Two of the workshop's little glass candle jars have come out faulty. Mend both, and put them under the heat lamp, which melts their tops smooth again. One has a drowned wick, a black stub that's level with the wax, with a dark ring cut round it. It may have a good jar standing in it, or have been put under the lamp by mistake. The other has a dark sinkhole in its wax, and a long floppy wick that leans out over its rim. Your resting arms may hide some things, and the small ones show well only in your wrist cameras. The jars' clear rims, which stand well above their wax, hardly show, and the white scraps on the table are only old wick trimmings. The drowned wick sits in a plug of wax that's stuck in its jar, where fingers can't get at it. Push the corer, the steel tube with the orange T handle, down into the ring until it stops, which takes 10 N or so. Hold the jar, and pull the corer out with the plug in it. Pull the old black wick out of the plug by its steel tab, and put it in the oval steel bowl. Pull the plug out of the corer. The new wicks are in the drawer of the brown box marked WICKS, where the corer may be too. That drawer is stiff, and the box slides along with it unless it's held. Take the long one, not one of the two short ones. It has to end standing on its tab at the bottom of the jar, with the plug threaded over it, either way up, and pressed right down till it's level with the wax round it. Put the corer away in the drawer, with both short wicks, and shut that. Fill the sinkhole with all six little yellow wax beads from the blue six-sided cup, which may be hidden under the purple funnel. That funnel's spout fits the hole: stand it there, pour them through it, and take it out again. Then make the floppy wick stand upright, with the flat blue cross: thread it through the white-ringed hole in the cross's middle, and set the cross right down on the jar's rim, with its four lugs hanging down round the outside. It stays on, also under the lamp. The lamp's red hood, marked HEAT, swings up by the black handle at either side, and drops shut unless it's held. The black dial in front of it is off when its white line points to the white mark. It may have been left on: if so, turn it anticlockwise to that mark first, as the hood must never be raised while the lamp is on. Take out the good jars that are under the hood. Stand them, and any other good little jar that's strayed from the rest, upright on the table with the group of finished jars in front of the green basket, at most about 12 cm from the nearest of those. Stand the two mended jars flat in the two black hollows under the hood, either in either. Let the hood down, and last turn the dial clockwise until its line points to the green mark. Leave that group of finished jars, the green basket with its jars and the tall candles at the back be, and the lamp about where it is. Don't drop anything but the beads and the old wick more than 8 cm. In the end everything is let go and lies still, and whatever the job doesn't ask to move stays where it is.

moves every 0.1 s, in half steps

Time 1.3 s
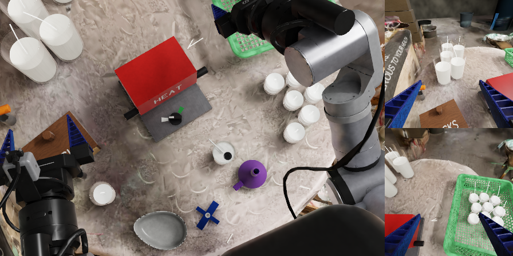C578 R519697361455559567583500556104e574686266 L430694295476524594597500525104e469690169

L506508487496502500500
L514514473491504499500
L525536450485508498487
L536552433480510498487e473462425
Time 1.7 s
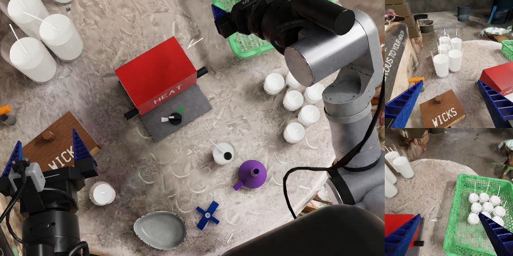C578 R519697361455559567583500556104e574686266 L434699288479532593598500522096e468687163

L535570426478510498484e475456422
L538576429479510497490
L536582433479510497487
L535582435479510497491
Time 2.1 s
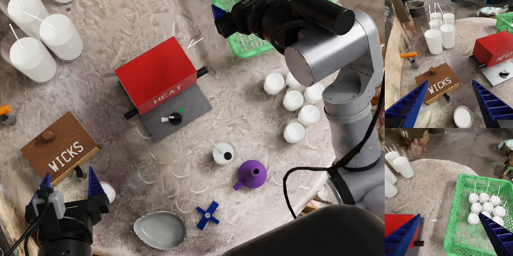C578 R519697361455559567583500556104e574686266 L441714274487546588599501514078e465679149

L532588435479508497491
L530590439481508496495
L530592443483508497500
L526592446483508497500
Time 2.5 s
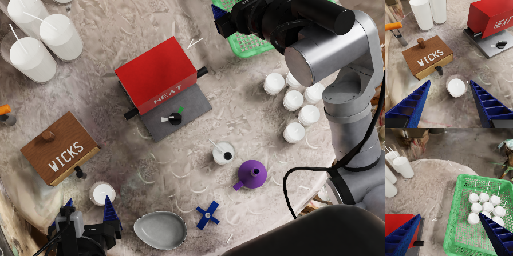C578 R519697361455559567583500556104e574686266 L446730264492555583600501509072e464674144

L519570460488506497500
L511546474491502499500
L507522488
L503508495
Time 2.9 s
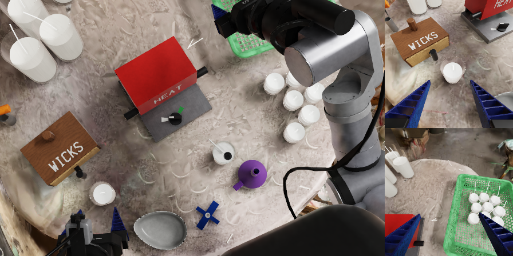C578 R519697361455559567583500556104e574686266 L449740258495561579600500507072e464673143

L502502497
hold
hold
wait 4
L501508505
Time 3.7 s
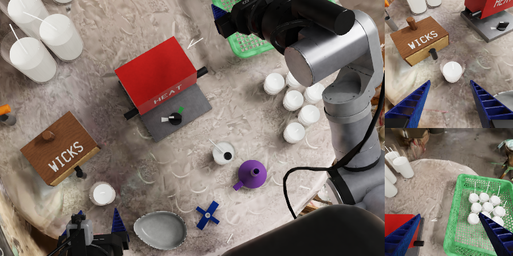C578 R519697361455559567583500556104e574686266 L449741258494561579600500507072e464673143

L503514511
L503528523500502500490
L504538533502502501490
L502538536502500501494
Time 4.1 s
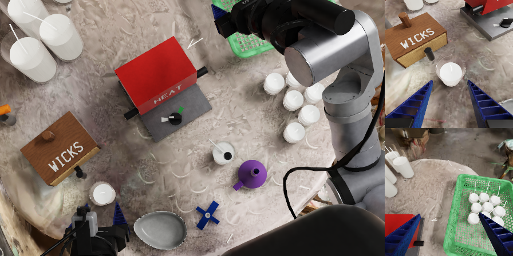C578 R519697361455559567583500556104e574686266 L450746261495561579600500506063e464676147

L500532535
L498520527
L499514518
L499506509500500500460
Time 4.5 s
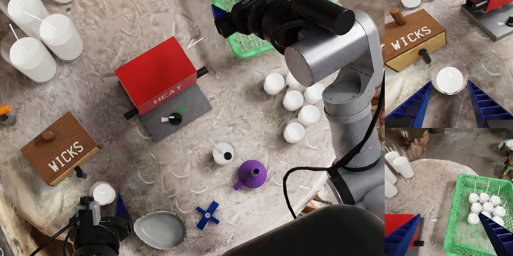C578 R519697361455559567583500556104e574686266 L450751266495561579600500507056e465681152

L500500504500500500460
L498498503500500500460
L498500503500500500460
L499500502500500500460
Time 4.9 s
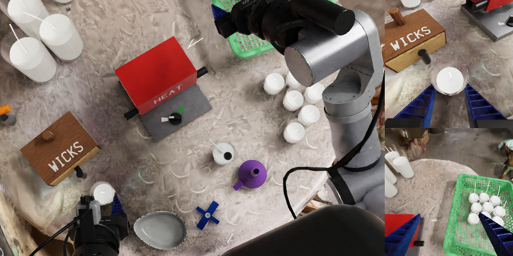C578 R519697361455559567583500556104e574686266 L450751267495561579600500507046e465681152

L499498502500500500460
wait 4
L499488502
L499478502
L516458524508510498490
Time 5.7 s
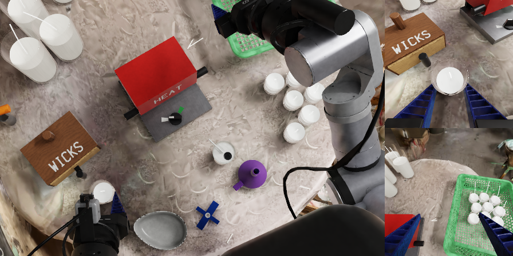C578 R519697361455559567583500556104e574686266 L450749267495561579600500506046e465681152

L536448541513522494490
L561442562520534491490
L572446574524542491490
L577458574519546492490
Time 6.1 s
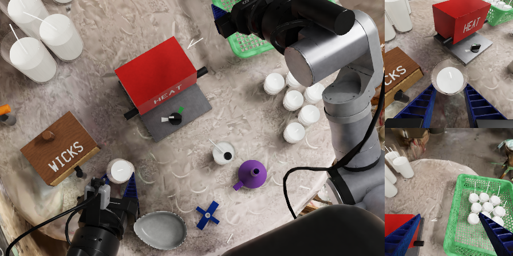C578 R519697361455559567583500556104e574686266 L464737280521548585598493480046e443677161

L579466571514546492490
L585472572510546492490
L588482567504546493490
L589488565499542495490
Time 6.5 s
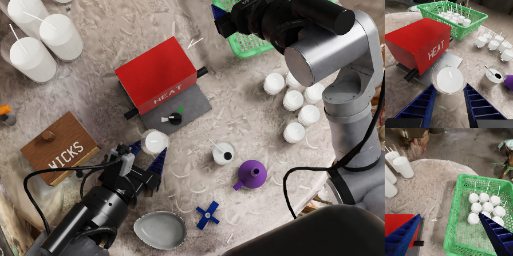C578 R519697361455559567583500556104e574686266 L483732294551541576585487449046e421667190

L582494561497538498490
L549496539497524501490
L551502540495520504490
L577506551492522502490
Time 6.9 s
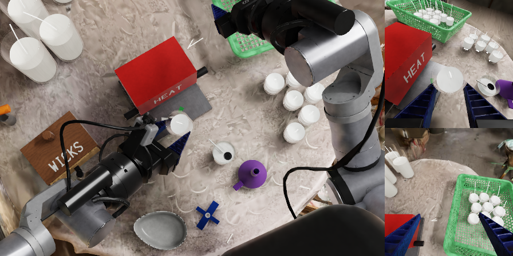C578 R519697361455559567583500556104e574686266 L497732304565543563574482436046e421656220

L596500565494520506490
L587510564494514513490
L590524556495504516490
L590530556499496521490
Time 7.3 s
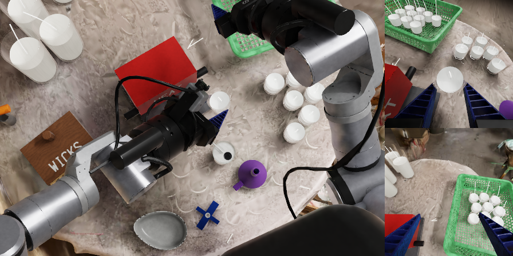C578 R519697361455559567583500556104e574686266 L517736316564553555570489429046e436658237

L583546545500486523490
L573554542501480526490
L539544524499484513490
L510528506499494502490
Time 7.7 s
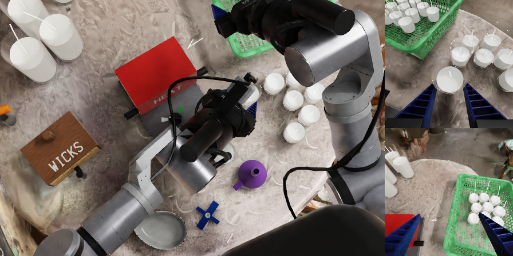C578 R519697361455559567583500556104e574686266 L530745322552561561576500435046e455677232

L488518504
L500504500
hold
hold
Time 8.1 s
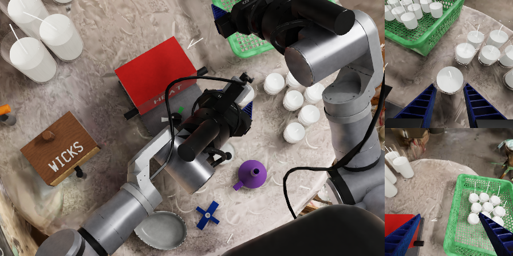C578 R519697361455559567583500556104e574686266 L528746322551561561577500436046e456677232

hold
L501508498
L501512498
L499518497
L499516497
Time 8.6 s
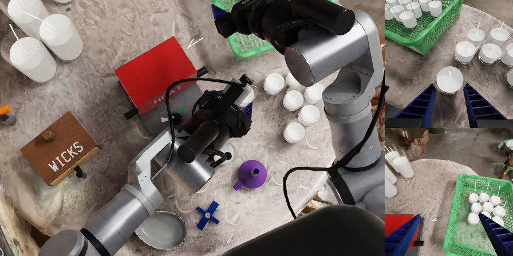C578 R519697361455559567583500556104e574686266 L528748322551561561577501436046e456677232

L499516497
L501514498
L501512498
L501508498
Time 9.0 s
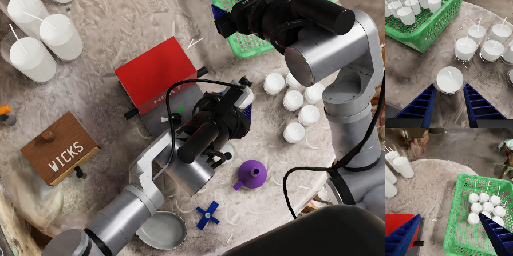C578 R519697361455559567583500556104e574686266 L529750322551561561577501436046e457678232

L500506500
hold
hold
hold
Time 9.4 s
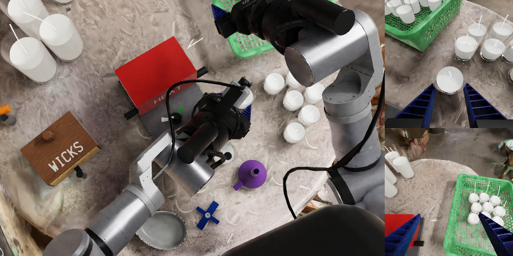C578 R519697361455559567583500556104e574686266 L528751322551561561577500436046e458678232

hold
L500500500500500500517
L500500500500500500517
L500498500500500500514
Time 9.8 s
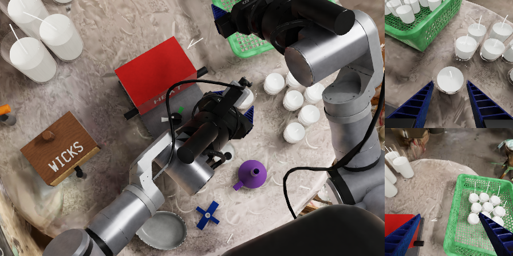C578 R519697361455559567583500556104e574686266 L528751322551561561577500436060e458678232

hold
hold
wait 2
L496488495
L492476490
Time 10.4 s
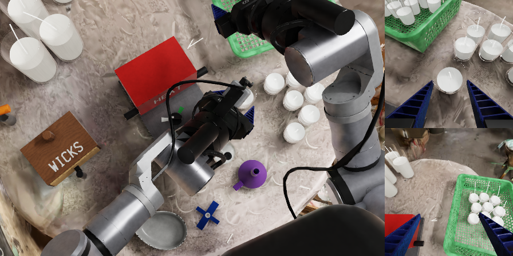C578 R519697361455559567583500556104e574686266 L528749321551561561577501436060e456678231

L482454480
L477438472
L462432466513488494500
L451432461524478491500
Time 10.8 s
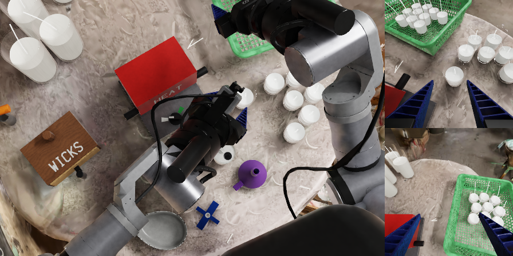C578 R519697361455559567583500556104e574686266 L521737316548556568580504440060e447681219

L429450448531478488493
L412454452542480488493
L395478449541496494491
L394488448538514499494
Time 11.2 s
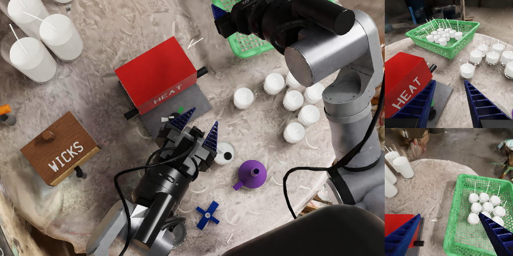C578 R519697361455559567583500556104e574686266 L503728306547529583584515448052e440684194

L382496459531526511491
L385506459519534519494
L385510477501534529493
L385518489487532537500
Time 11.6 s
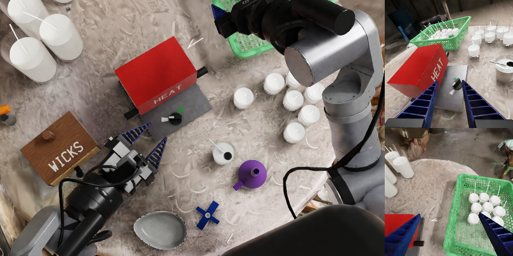C578 R519697361455559567583500556104e574686266 L479729299561531573566531432043e421666197

L390522508475524541500
L390532520464514544500
L420532529471506536500
L445534532478502529500
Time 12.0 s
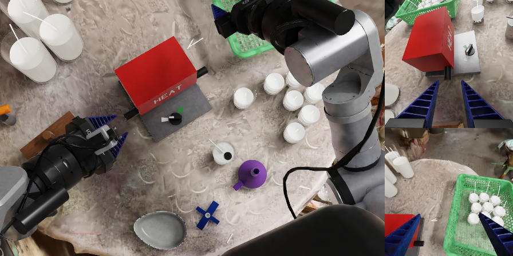C578 R519697361455559567583500556104e574686266 L461735303555560558552530420041e413645215

L483530520487502513500
L500516519
L501512505
L501506498
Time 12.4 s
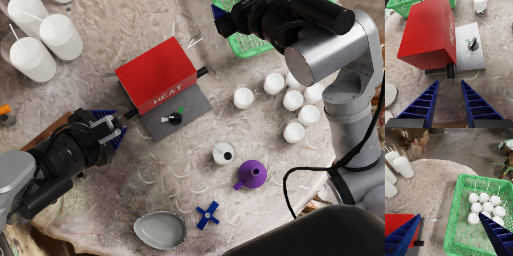C578 R519697361455559567583500556104e574686266 L460738306553564556550529419041e416644222

L498504496
L499504497
L497504498
L497504498
L498502499
L499502497
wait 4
L505508503
L511516509
L518526520500498500495
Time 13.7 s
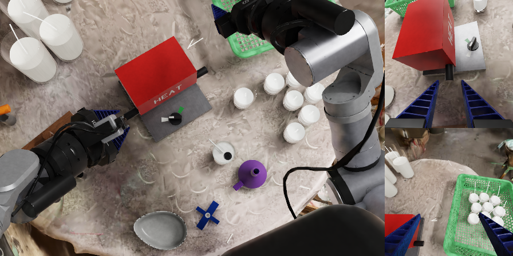C578 R519697361455559567583500556104e574686266 L462741307553564555550529419041e417645223

L523532528500498500495
L521524524
L510514518
L502506508502498501463
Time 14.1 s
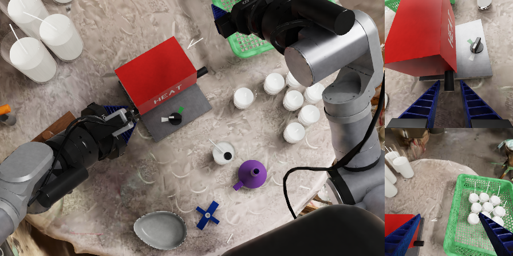C578 R519697361455559567583500556104e574686266 L465745311552564556550530419030e421650227

L501500503500498500463
L500500500500500500478
L500500500500500500484
L500500500500500500484
L500498500500500500484
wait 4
L499492502
